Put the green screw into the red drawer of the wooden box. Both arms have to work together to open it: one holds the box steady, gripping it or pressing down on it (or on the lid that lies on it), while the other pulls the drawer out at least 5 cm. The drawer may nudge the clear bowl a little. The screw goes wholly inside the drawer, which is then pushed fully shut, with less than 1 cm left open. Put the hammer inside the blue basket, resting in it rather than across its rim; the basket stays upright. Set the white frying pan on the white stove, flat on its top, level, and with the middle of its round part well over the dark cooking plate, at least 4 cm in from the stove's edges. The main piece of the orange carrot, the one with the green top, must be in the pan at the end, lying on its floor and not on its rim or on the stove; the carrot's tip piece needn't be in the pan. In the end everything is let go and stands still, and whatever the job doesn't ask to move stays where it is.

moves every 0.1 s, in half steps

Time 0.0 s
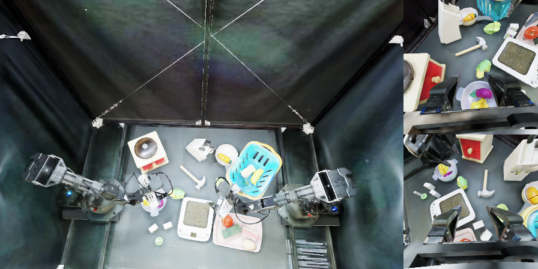C564 R514780311430563533552514584061 L463781323559569542551509414061

R487490515500496500500 L497500505500490497500
R473480532501494498500 L494498513499478494500
R457464551503492500500 L491496516499470492500
R447454555503492502500 L491494516497468490500
R455458544500494503500 L496492512497474490500
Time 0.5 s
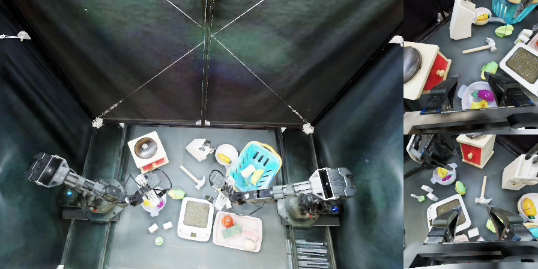C564 R509777319430564531548511587061 L460782327552567552566507425061

R453458546499492504500 L499490512497474490500
R448454549499490504500 L499490512498468489500
R453458543499494504500 L501490508498472489500
R452456547498496506500 L500490510498472489500
R446454545499492504500 L498490513498470489500
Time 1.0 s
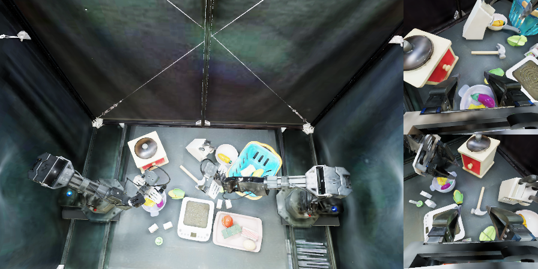C564 R501771328429565526541508591061 L457782331543565563582502442061

R451454542498494506500 L500492510497474490500
R451450549495496507500 L500492510497472490500
R447448551497494505500 L500492510496468488500
R452450540497496508500 L500492510498472489500
R451448546497498508500 L498494513498472489500
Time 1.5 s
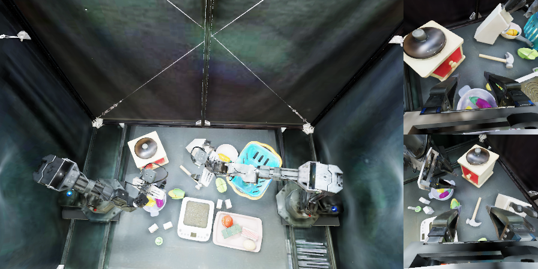C564 R492765339428566523535507593061 L455782334532564570592497461061

R447444551500494507500 L497496515498468489500
R455448544500494507500 L500494514497472490500
R453446550500494507500 L497496518497470490495
R448442554501492506500 L495496518496464488495
R453446546501494506500 L497496515498470489500
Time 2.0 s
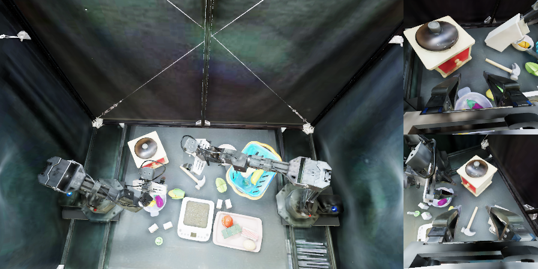C564 R483759348427566518529506595061 L453783337519564575598491484057

R451448549501492506500 L496496517498470489500
R441448549503488507500 L495498518498466489500
R449452545503490507500 L499496516498470489500
R445468544504490508490 L496498517497468490493
R432476541505488506490 L496500517498466489493
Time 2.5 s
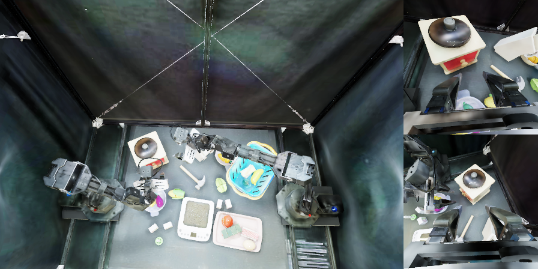C564 R472756358427567512521505598055 L450784340505564577599485506053

R440476534505490506494 L496498517500470490500
R442490523505488506472 L496498517498470489495
R444496517505488506473 L497498515498470489495
R446502511505490506484 L497498515497470490500
R464488509504494508500 L500498510497480493500
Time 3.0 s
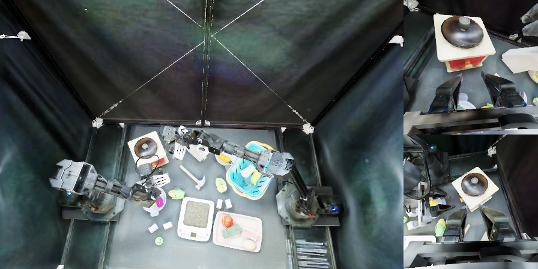C564 R462763362427568508513503599025 L448785343492565575594481527047

R472482505503494510481 L500496510500484493500
R474480499503494510482 L501496508500484493500
R474484502504496508492 L500496510500484493500
R474480499504496508500 L501496508500486493500
R478476500504496508500 L501496506499488494500
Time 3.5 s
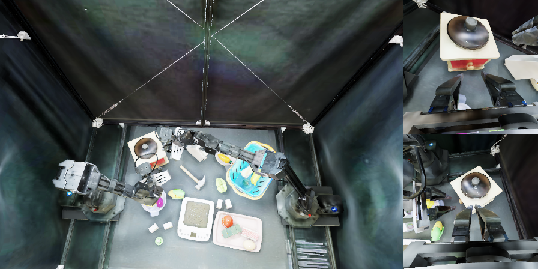C564 R458767362427568506511503599004 L447786344486566574591479535047

R480472498504496508500 L504496505499490494500
R479470495504496508500 L503494507499490494500
R479472495504496508500 L503494507502490494500
R479472492504496508500 L503494507502490494500
R482468495503496510500 L505494506501494496500
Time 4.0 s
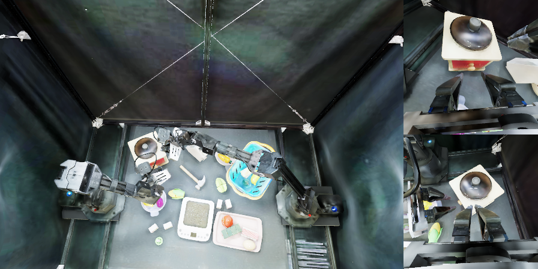C564 R456771363427568505509502600004 L446786345483566573588478541047

R486462492503496510500 L507494505501496496500
R487458491503498510500 L505492503
R487456494503498510500 L506492502
R489460495503498510500 L506492502
R489456495503498510500 L506492502
R489458495503498510500 L508492503
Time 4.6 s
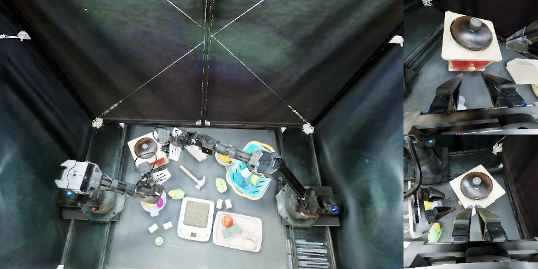C564 R456771363427568505509502600004 L446786345482566573588478542047

R489460495504498508500 L506492502
R491458496504498508500 L506492502
R489460495504498508500 L506492502
R487458494503498510500 L508492503
R489458495503498510500 L508492503
R489458495503498510500 L506492502
R489458495503498510500 L506492502
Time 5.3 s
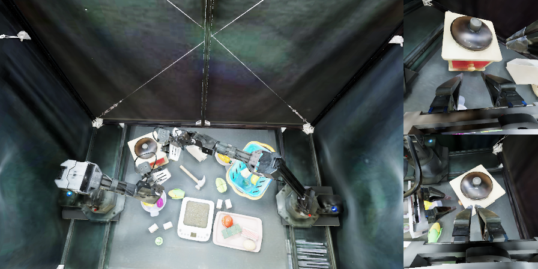C564 R456771363427568505508502600004 L446786345482566573588478542047

R489456495503498510500 L506492502
R489458495503500510500 L506492502
R491460496503500510500 L506492502
R490458498503500510500 L506494502
R492460494504498508500 L504494501
R492462494504498508500 L503496502
R491462491504498508500 L502496501
R492460494501498508500 L502496501
R490462490501498508500 L503496502
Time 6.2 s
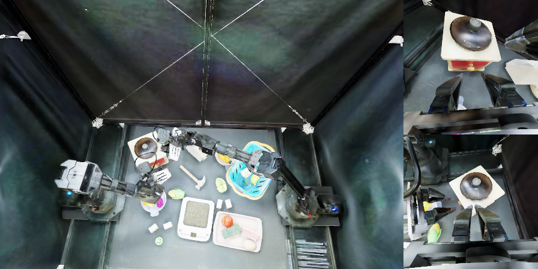C564 R455771363427568505509502600004 L447786345482566573588477542047

R492462494503498507500 L503496502
R491460496504498508500
R492460494504498508500
R489460492503498510500 L502496501
R489458495503498510500
R492460494503498510500
R492460494503498510500
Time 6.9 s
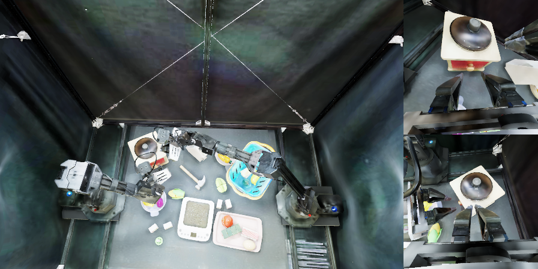C564 R455771363427568505508502600004 L447786345482566573587476542047

R492462494503500507500 L502496501
R493462495503500507500
R492462494503498507500
R490460493501498508500
R490460493503498510500
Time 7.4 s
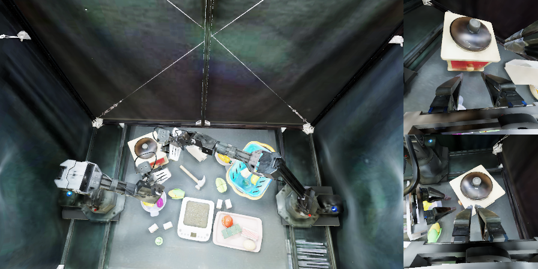C564 R455771363427568505508502600004 L447786345483566573587476542047

R489458492503498510500
R489458495503500510500
R492462494503498507500
R492462494503498507500
R490462493503498510500 L499504502
R489466495503500510500 L497508505
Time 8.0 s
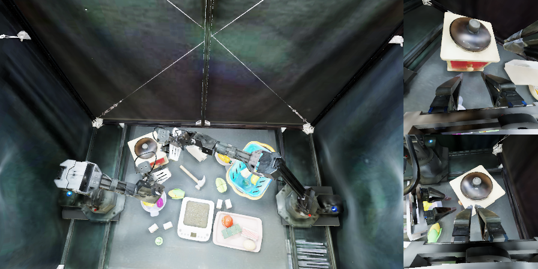C564 R455771363427568505508502600004 L447785345483566573587475542047

R489472495503500510500 L495514507
R491478491503498507500 L493516510
R491478491503498507500 L489518509
R491484489501498506500 L487520508
R491486491501498506500 L487522508
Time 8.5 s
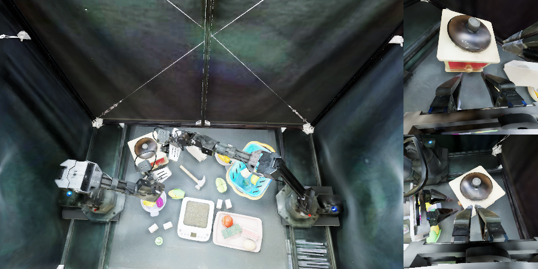C564 R455772363426567505509502600004 L448787347484567573587474543047

R491482491503498507500 L487522508498498506500
R491484491503498507500 L487522508498498506500
R491480491503498507500 L487522508
R491484491501498506500 L487520508
R490482493503498507500 L487522508
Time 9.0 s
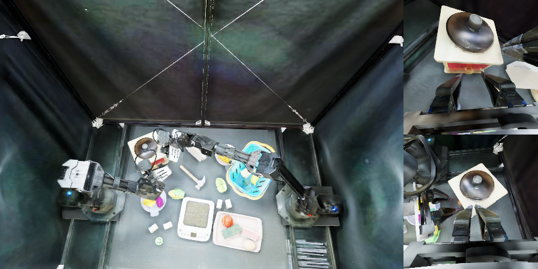C564 R454774362426567505508502600004 L447789349484567572586474544047

R490484490501498506500 L487522508
R490480490503498507500 L485522507
R491480491503500507500 L485520507
R491484491503498507500 L484522509
R490482490501498506500 L484522509
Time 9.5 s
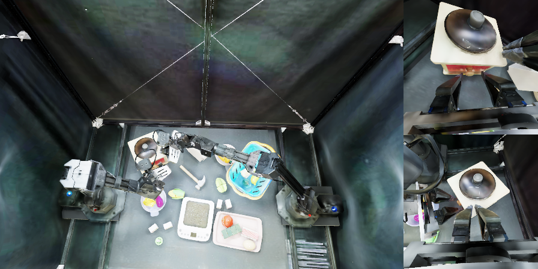C564 R454777362426567505509501600004 L447792351484567572586474544047

R491484491501498506500 L487516505
R491480491503498507500 L487514501
R492480494503500507500 L488510499
R492486494503500507500 L488510499
R493484493503498507500 L488510499
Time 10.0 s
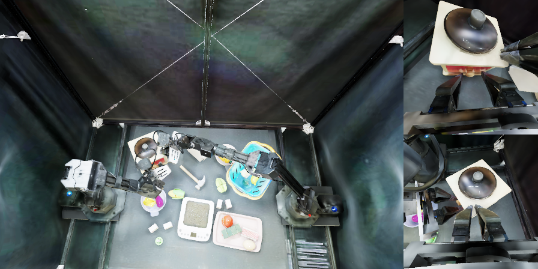C564 R454779362426567506509501600004 L446792351483567572586474544047

R500500500500500500500 L500500500500500500500
R500500500 L500500500
L497502500
hold
R500510500
R498524499
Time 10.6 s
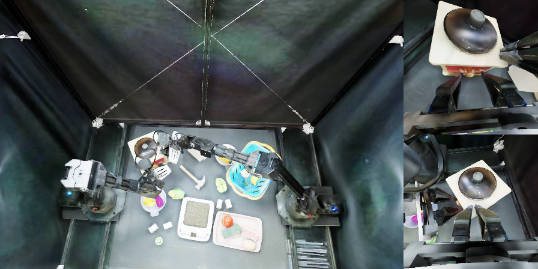C564 R453779363425566506509501600004 L447792351484567573586474543047

R498520499 L496502499499500502463
R502518497 L496502499499500502463
R505518496 L498500499500500500477
R503518495 L502500501502502501487
R503518495 L502500501502502501487
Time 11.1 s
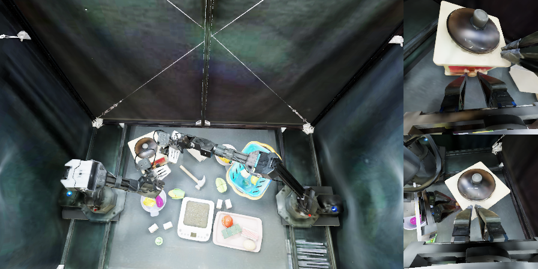C564 R453779363424565507510501599004 L446792351483567572586474545024

R503516495 L503498502502502501487
R503516492 L507498493
R503516495 L511500484
R505518493 L518500471
R503516495 L521500459
R503516495 L523500457
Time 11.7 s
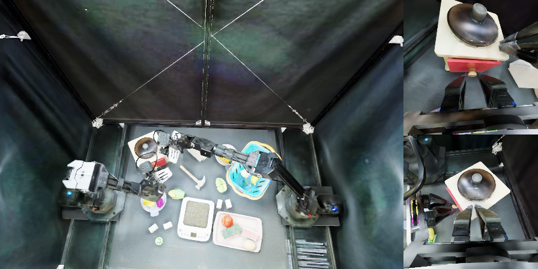C564 R453779363424565507510501599004 L448792347482567572586474545024

R505518493 L520500461
R505518496 L517500468
R503516495 L512500479
R503516495 L508500481
R503516495 L510500482
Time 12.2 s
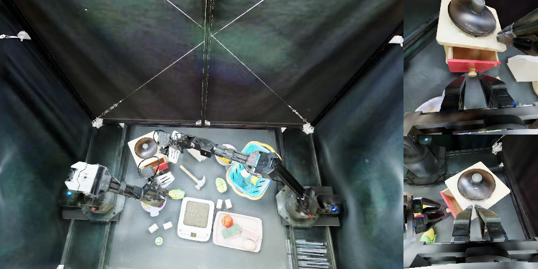C564 R453779363424565507510501599004 L451792342482567572586474545024

R503514495 L511498481
R503516495 L509500480
R503516495 L509500480
R503516495 L511498481
R503516495 L506500487
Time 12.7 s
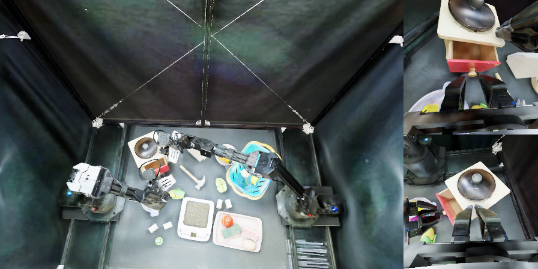C564 R453779363424565507510501599004 L452792339482567572586474545024

R503516495 L506498492
R503518492 L502500494
R503516495 L503500495
R505518496 L503500495
R505518493 L503500495
R503516495 L502500494
R503516495 L502500494
R505518493 L502500494
R505518493 L503500495
R505518493 L503498495
R503516495 L503500495
R503516492 L503498495
R503516495 L503500495
R503516495 L502500497
R503516495 L502500497
R503516495 L502500497
R503516495 L503500495
R503516495 L502500497
R503516495
R505516493 L502500497
R503516495 L502500497
R503516492
R503516495 L501500496
R503516495
R503516495 L500498497500502500514
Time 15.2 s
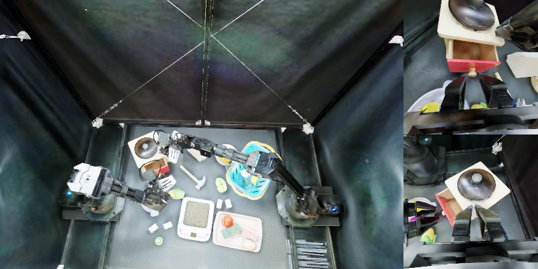C564 R453779363424565507510501599004 L452792339482567572586474545025

R503516495 L502498497500502500512
R503500495 L506478487500502500508
R502482497 L508458481
R505462496 L509452462493510503500
R504436498 L509456448489518505500
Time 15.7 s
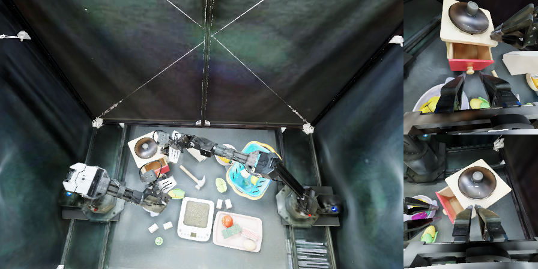C564 R454779363427568505509502600004 L454786335484567572587476542034

R515428489500504500500 L508470437483528507500
R527418482500512500500 L503484433479534510500
R540416467500516500500 L500494430475538512500
R548426453500514497500 L499498428476538513500
R552438451500514497500 L496500429476538513500
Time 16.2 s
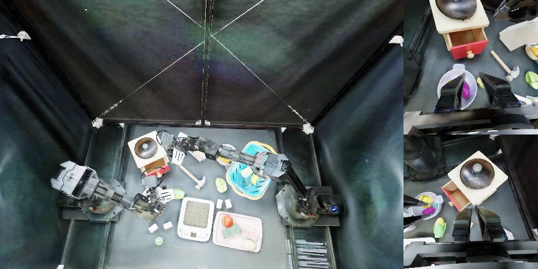C564 R464774358434575510520504598004 L455783321495577563597489520034

R554442455500514497500 L496500429476538513500
R554442457500516497500 L495500431476538513500
R554444457499516494500 L494502428476538513500
R555452453499516494500 L497500427476538513500
R557460454497516493500 L498502426475538512500
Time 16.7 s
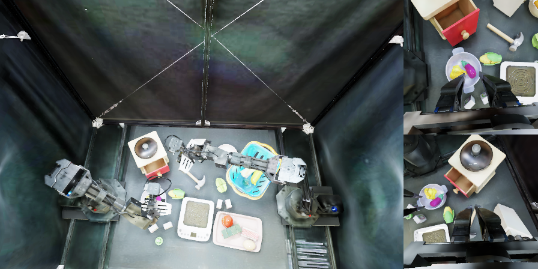C564 R477770349444581516535505594004 L454784306502587549600502492034

R553468456497516493500 L501500425475538512500
R550476460499516492500 L502498423475538512500
R545488463499516492500 L502498423475538512500
R541496465497516490500 L502498423473538510500
R535504471496516492510 L504498425473536510500
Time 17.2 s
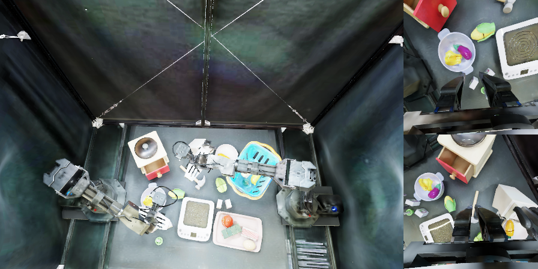C564 R487773342455587520548504588004 L454784293504594533593508465034

R533510474496518492510 L502498423474536509500
R528520478497518493516 L501500422475536512500
R522526479497516493511 L501504422475538512500
R515532481496514492515 L503504426476536510500
R510534485497512493510 L501504435479530510500
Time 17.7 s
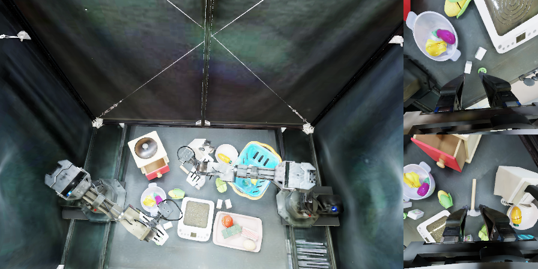C564 R495782338467592522562503579028 L454784277501599513577508437034

R508534489497510493505 L502502445483524507500
R501516491 L501502464489514505500
R500512493500504497509 L503500468490512503500
R499510494500504497509 L502502470490512503500
R497510493500502500506 L502502470490512503500
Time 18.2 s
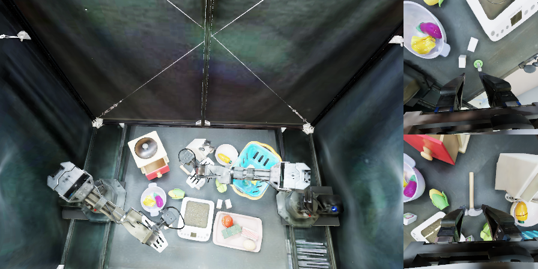C564 R497789338474594522566500575039 L454785271498600506569506428034

R495506494499502502500 L503500471490510503500
R495504494500502500500 L501500474492510501500
R496504492 L503500475492510501500
R495502494499502502500 L501500474492510501500
R493500493500502503500 L502500477492508501500
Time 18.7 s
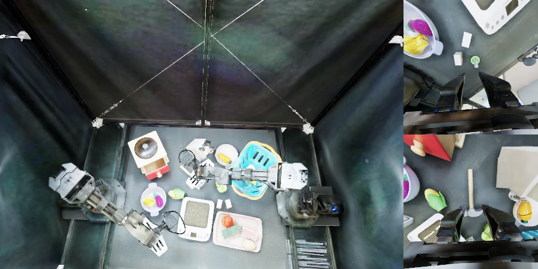C564 R497793338477595522568500573040 L454785267495600502564504423034

R492494494 L503500482494504501500
R492490494 L502500487
R492490494 L502500490
R493490493 L502502490
R492488494 L502500490
R492488494 L501500491
R492488494 L502500490
R492488494 L501500491
R492486494 L502498490
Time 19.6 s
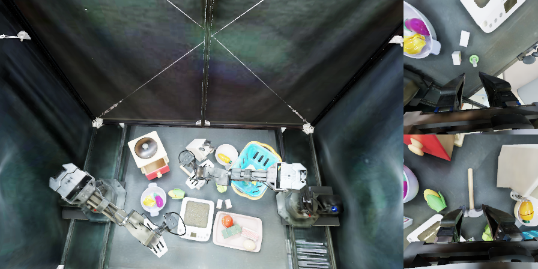C564 R497794337477595523569499573040 L454785266495600501563504423034

R493488495 L502500490
R494488498 L501500491
R496490499 L501500491
R494488501 L502500490
R496488499 L502498490
R496488499 L501498491
R494488501 L502498490
R494488501 L504500491
R496488499 L502498490
R496488499 L501500491
R496488499 L501500491
R496490499 L501500491
R497490500 L503500492
R496488499 L503500492
R496488499 L500500493
R496490499 L501498491
R496498499 L509510491
R494508501 L516522491
R497522500 L516532491
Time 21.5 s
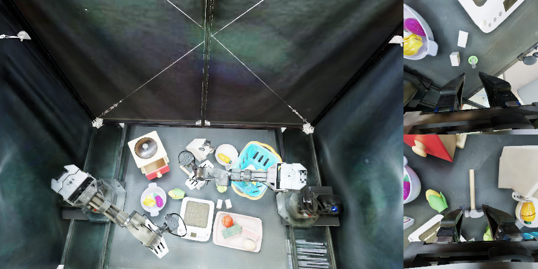C564 R496794337475594523569500573040 L455788265495600501563504422034

R500538500 L516534494
R500540500 L510530497
R500536500 L506526499
R500528500 L502524504
R500518500 L498520506
